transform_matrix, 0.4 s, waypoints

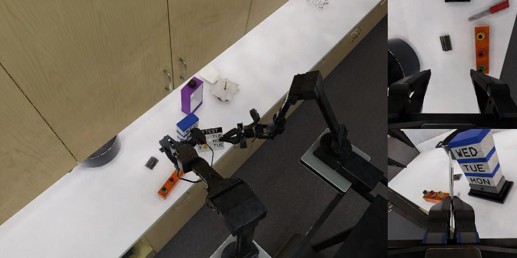R 367 -44 157, 67 72 -18, 59 -66 -47, 1. L 435 190 218, 42 -5 -91, -91 -1 -42, 64. Camera 29 487 1264, 35 -37 -86, -71 -70 1
right matrix: 0.455 0.586 0.670 0.367 -0.211 -0.660 0.721 -0.044 0.865 -0.469 -0.177 0.157; gripper: 0.001
left matrix: -0.014 -0.909 0.417 0.435 -0.998 -0.010 -0.055 0.190 0.054 -0.418 -0.907 0.218; gripper: 0.064

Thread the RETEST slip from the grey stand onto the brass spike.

right matrix: 0.461 -0.023 0.887 0.399 -0.724 -0.588 0.361 -0.183 0.514 -0.808 -0.288 0.157; gripper: 0.000
left matrix: -0.055 -0.660 0.749 0.422 -0.943 -0.212 -0.256 0.198 0.328 -0.720 -0.611 0.210; gripper: 0.065
